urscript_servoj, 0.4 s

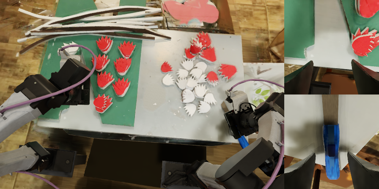R joints -39 91 51 -47 -9 -68, 190 -444 18, 14 9 -99, 48 -88 -1, 56. L joints -34 75 61 -59 -19 -36, 228 170 129, 42 11 -90, 10 -99 -8, 67. Camera 51 -84 840, 28 3 -96, 11 -99 0
servoj([-0.6894, 1.5902, 0.8892, -0.8186, -0.1580, -1.1841]) # right
rq_move(90) # right
servoj([-0.5921, 1.3133, 1.0731, -1.0254, -0.3303, -0.6226]) # left
rq_move(58) # left

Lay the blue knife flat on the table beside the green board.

rq_move(89) # right
servoj([-0.5730, 1.2898, 1.1101, -1.0375, -0.2997, -0.6006]) # left
rq_move(56) # left
